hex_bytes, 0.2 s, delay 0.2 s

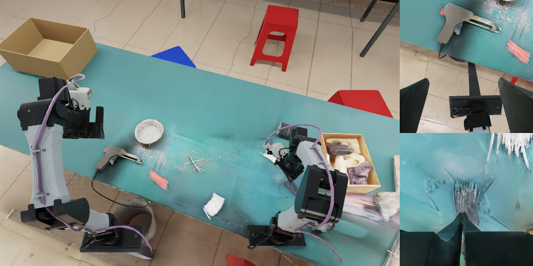R 373 932 347, 0 100 -1, 80 1 60, 0. L -374 673 409, 1 89 46, 100 0 -2, 87. Camera 978, 0 85 53, 100 0 0

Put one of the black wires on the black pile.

7ED80981180B8037E3FFF800800800800800800000
